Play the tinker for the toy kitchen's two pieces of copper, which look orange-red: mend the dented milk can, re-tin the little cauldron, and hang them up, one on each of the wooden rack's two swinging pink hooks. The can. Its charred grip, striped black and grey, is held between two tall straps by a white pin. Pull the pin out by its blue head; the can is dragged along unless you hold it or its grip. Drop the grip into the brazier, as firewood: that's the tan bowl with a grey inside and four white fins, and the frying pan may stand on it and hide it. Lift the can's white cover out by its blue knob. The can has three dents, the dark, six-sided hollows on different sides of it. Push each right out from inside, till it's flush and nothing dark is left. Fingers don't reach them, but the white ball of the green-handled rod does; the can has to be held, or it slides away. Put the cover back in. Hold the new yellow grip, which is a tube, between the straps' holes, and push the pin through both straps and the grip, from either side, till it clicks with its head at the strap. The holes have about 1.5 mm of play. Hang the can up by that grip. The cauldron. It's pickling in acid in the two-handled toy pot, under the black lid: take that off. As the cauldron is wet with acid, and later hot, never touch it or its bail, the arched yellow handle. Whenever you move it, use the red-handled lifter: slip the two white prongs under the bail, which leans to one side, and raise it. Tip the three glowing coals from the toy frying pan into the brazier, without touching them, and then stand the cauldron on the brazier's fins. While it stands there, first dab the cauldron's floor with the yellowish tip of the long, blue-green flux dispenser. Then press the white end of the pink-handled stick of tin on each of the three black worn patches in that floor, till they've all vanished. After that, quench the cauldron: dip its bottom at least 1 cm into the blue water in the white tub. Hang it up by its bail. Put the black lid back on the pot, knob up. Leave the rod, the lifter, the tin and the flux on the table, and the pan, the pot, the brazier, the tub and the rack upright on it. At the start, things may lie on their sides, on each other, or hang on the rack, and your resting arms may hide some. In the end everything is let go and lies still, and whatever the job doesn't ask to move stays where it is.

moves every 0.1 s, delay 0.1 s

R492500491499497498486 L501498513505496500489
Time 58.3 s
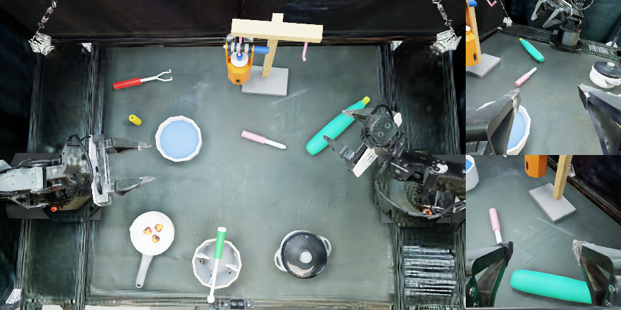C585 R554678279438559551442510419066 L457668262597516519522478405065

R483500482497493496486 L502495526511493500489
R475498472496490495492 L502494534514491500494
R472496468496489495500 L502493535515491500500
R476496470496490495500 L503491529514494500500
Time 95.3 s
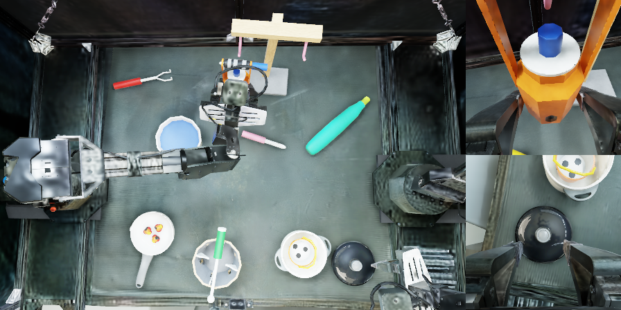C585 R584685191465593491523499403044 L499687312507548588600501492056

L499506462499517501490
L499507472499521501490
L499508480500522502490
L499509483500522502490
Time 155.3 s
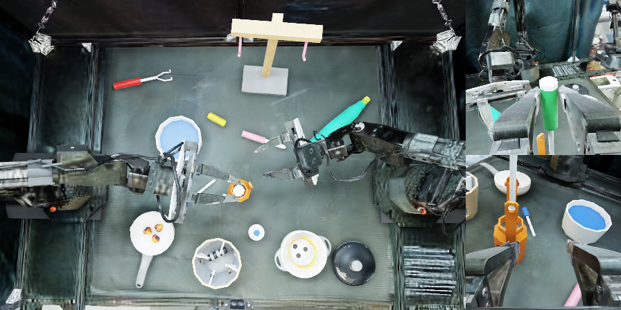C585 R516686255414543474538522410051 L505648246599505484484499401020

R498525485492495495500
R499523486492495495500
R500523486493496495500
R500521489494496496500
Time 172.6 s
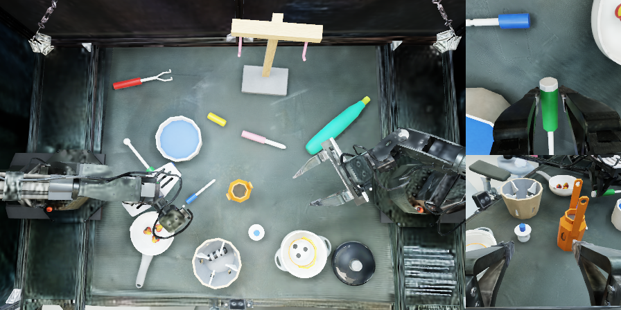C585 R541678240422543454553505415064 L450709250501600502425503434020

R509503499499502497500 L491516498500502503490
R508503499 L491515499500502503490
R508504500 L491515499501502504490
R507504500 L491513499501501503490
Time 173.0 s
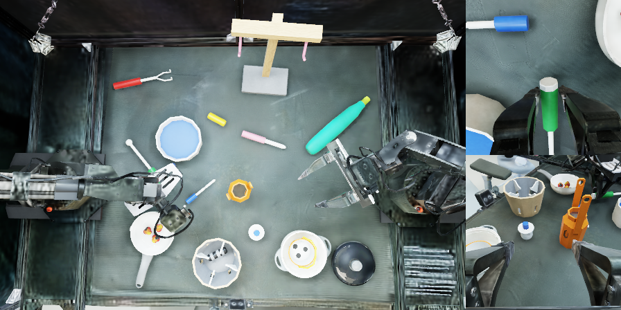C585 R544677239422544455552505415064 L450713250502600502424503435020

R505504500498502498500 L491511498500501503490
R502504501499502498500 L491509498500501503490
R502506501 L490508499500501504490
R501505501 L490507498501501504490
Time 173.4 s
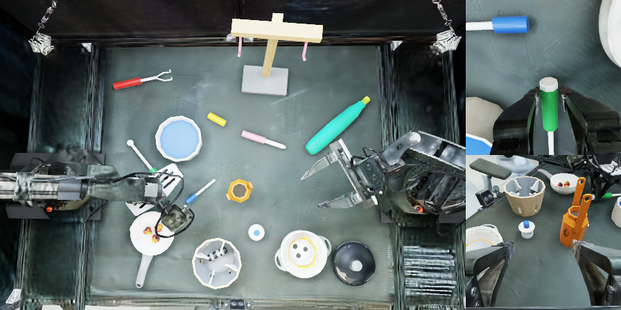C585 R545677239422544456552506415064 L450714250502600502424503435020

R502506500 L491506499500501503490
R501504500 L491506499500501503490
R500503501 L493505499500501503490
R500502500 L496503499
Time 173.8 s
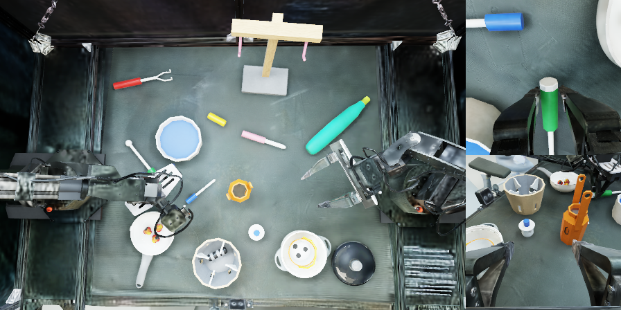C585 R545678239422545456551505414064 L448715250500600502424501435020

L496502499
hold
hold
hold
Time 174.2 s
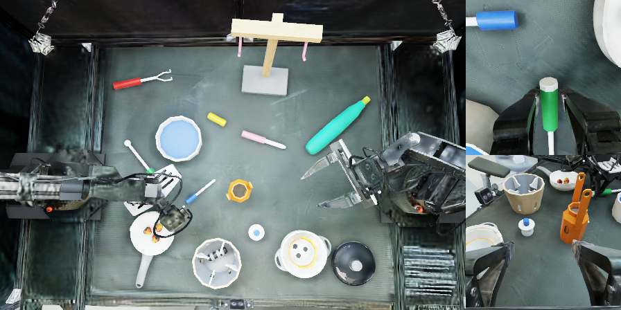C585 R545678239422545456551504414064 L447716250499600502424500435020

hold
hold
L501499500501500500522
L501499500501500500522
L501500500500500500517
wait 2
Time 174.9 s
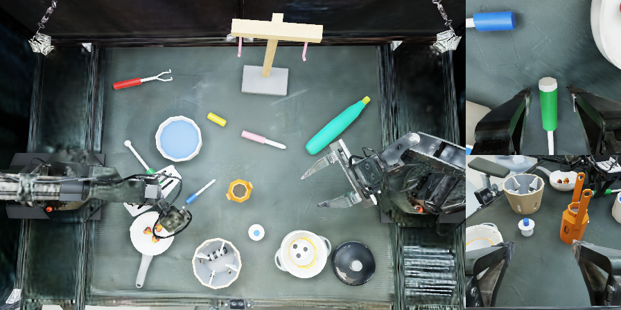C585 R545678239422545456551504414064 L447716250498600502423500436040

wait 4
L501485500
L500471500
L509454499500498499500
L517444497500496498500
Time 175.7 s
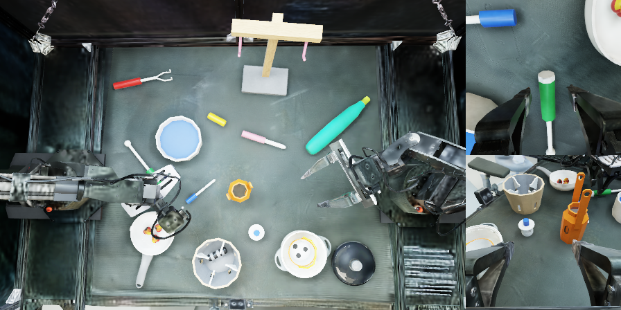C585 R545678239422545456551504414064 L447710250497600503424499436040

L527443494500491498500
L535446491500489498500
L538448488500488498500
L539450487500487499500
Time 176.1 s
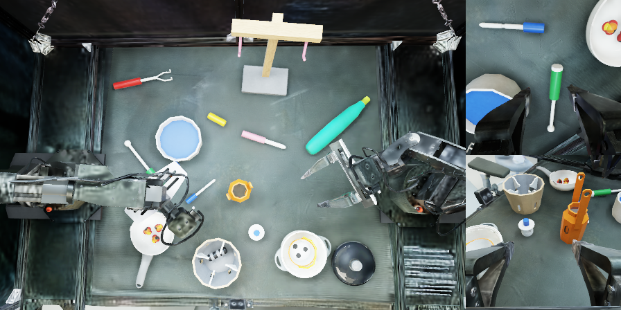C585 R545678239422545456551504414064 L457691249498600503432501427040

L539451484499486499500
L541452484499485499500
L544457481499483499500
L545461479499481499500
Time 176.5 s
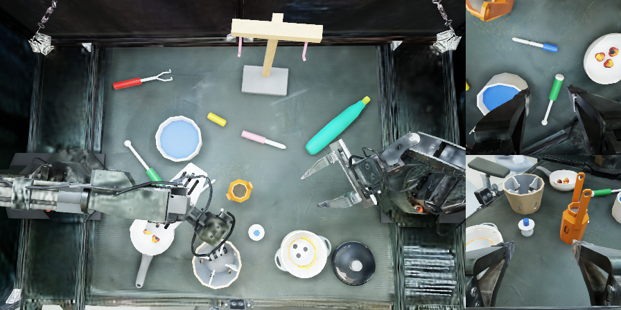C585 R545678239422545456551504414064 L471675244498600503447501415040

L543474478500482498500
L540482478500484498500
L532490481499487498500
L531496481499487498500
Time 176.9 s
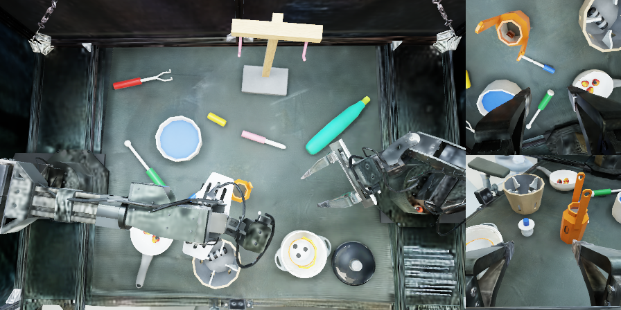C585 R545678239422545456551504414064 L486668237497600502468501405040

L532502480499486498500
L527503482500488498500
L525509481500488498500
L525514481499488498500
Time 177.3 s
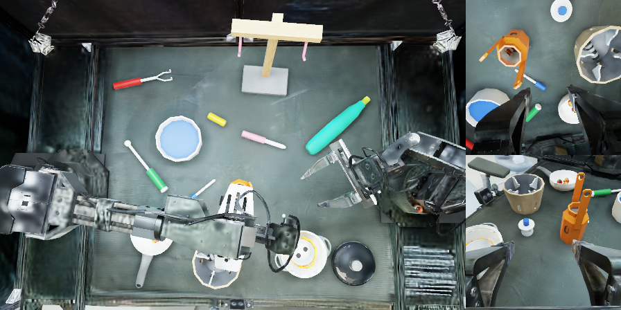C585 R545678239422545456551504414064 L496671231497600502485501401040

L524518481499488498500
L522521483500488497500
L519523483500489497500
L517521484500491497500
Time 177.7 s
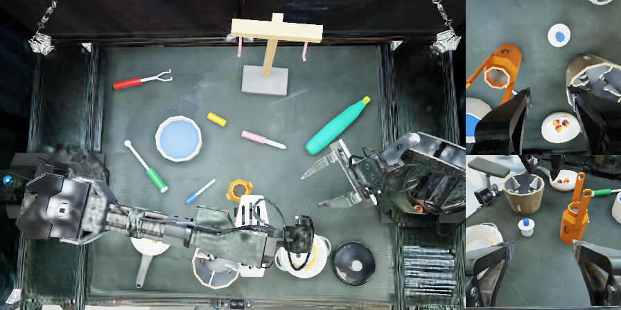C585 R545678239422545456551504414064 L503681225496600502502502400040

L513514488500494497500
L511509490499495497500
L509506492499495497500
L508505491499496497500
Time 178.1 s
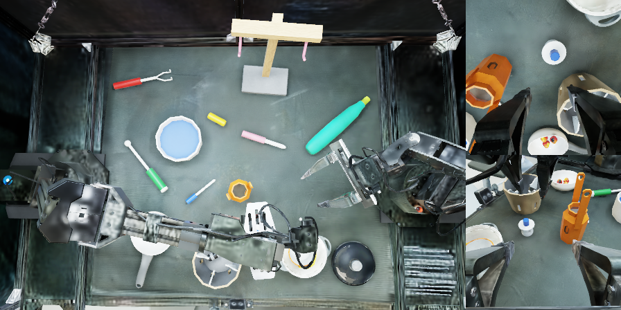C585 R545678239422545456551504414064 L507689222497600501511502401040

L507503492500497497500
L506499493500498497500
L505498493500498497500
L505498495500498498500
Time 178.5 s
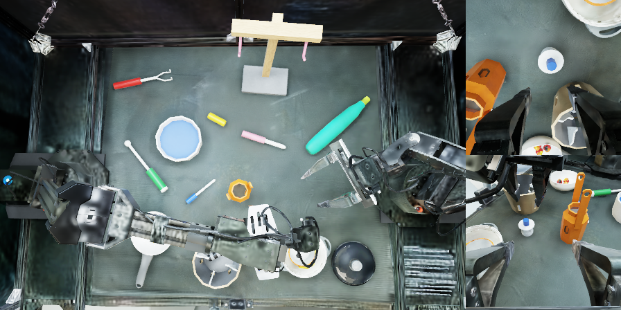C585 R545678239422545456551504414064 L509693220497600501515502401040

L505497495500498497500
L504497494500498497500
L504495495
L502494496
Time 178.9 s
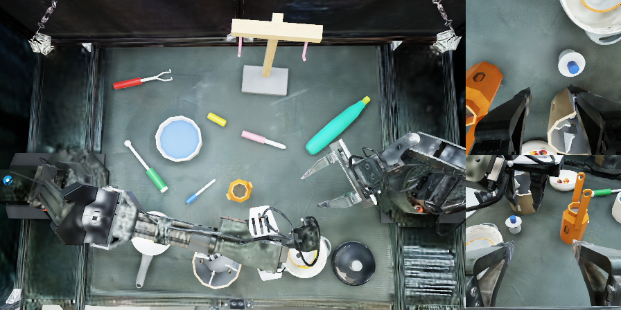C585 R545678239422545456551504414064 L510696219497600501518502402040

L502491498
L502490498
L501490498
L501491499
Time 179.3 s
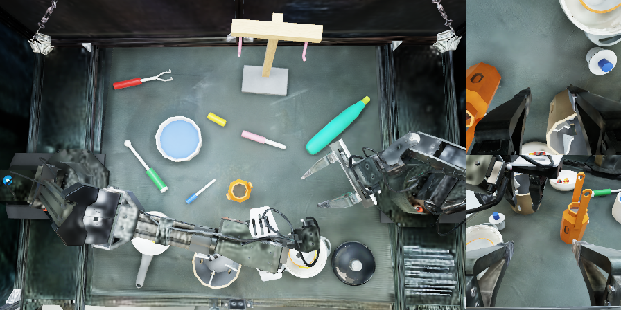C585 R545678239422545456551504414064 L510696219497600501518502402040

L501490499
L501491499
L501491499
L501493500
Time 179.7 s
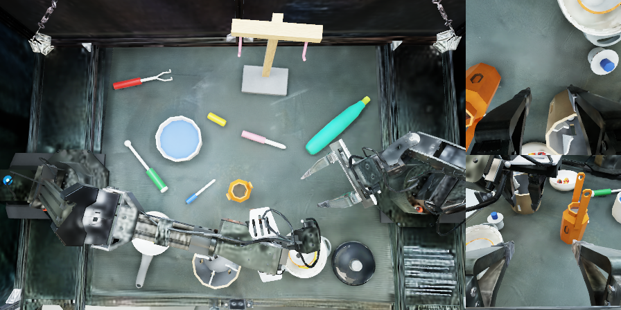C585 R545678239422545456551504414064 L510696218498600502518502402040

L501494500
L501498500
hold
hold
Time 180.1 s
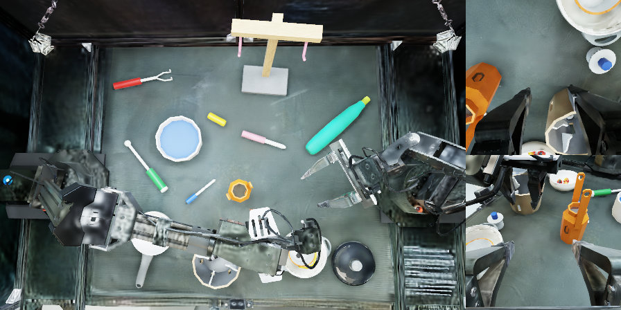C585 R545678239422545456551504414064 L511694218499600501518502402040

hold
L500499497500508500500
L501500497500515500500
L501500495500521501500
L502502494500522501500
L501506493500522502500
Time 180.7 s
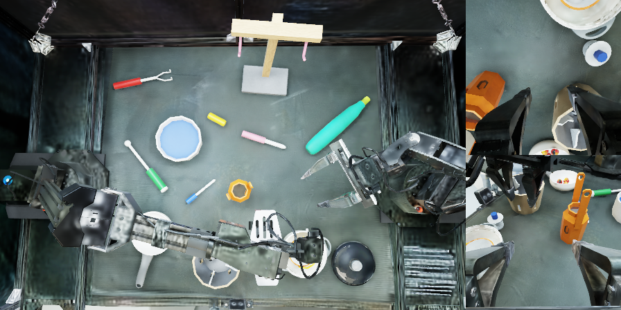C585 R545678239422545456551504414064 L512692218501600501499501400040

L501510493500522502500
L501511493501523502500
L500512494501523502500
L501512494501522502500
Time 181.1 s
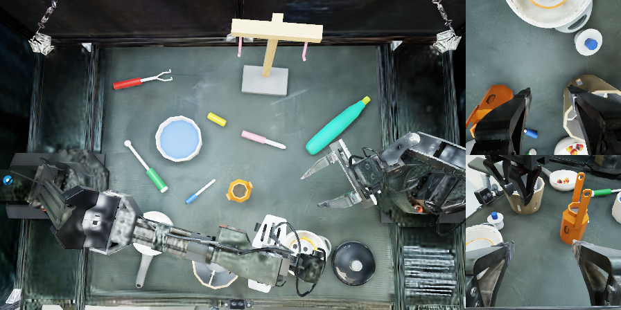C585 R545678239422545456551504414064 L513691216502600501471501404040

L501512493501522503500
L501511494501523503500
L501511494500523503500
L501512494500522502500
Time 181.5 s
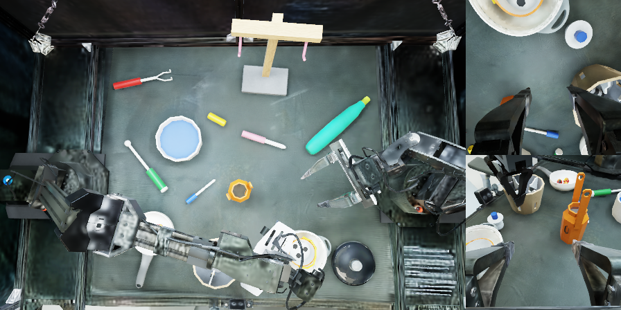C585 R545678239422545456551504414064 L514691215502600501445502416040

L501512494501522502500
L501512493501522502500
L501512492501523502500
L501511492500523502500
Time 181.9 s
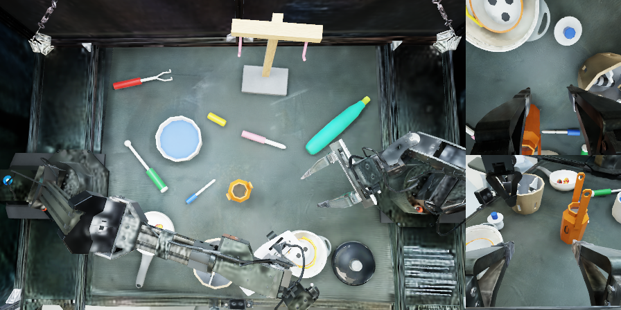C585 R545678239422545456551504414064 L516691213502600501424502435040

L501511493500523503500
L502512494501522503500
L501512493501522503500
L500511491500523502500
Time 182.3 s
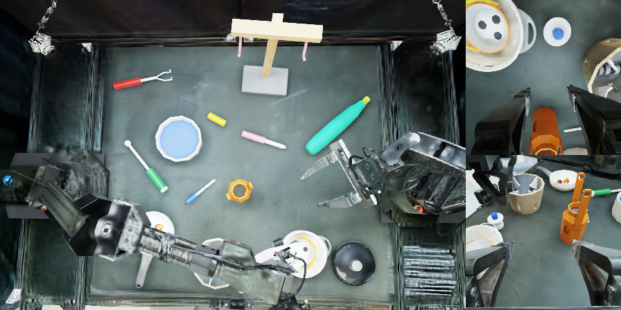C585 R545678239422545456551504414064 L517691211502600501409502459040

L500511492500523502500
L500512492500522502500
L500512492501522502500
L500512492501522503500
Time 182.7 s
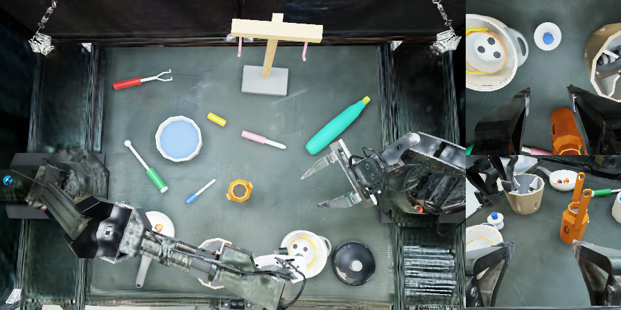C585 R545678239422545456551504414064 L519691209503600500401503486040

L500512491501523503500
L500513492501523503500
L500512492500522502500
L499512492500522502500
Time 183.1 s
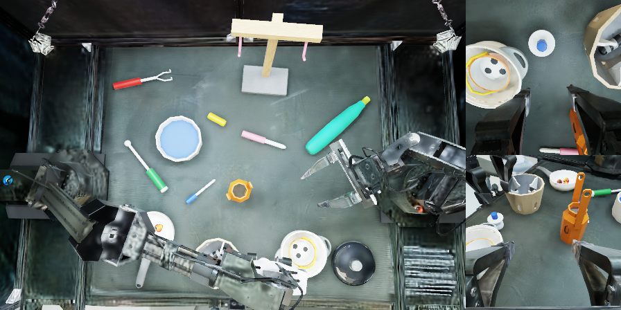C585 R545678239422545456551504414064 L520691206503600500401503515040

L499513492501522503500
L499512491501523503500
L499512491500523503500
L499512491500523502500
